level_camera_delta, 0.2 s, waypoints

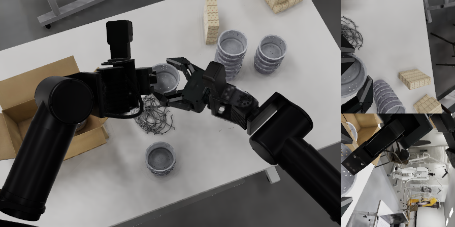R -24 889 427, -87 17 45, 46 -1 89, 77. L -51 885 426, 27 81 52, 96 -27 -7, 8. Camera 1105, 0 94 35, 100 0 0

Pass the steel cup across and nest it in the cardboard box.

R503500498500500500519 L497502500501499501492
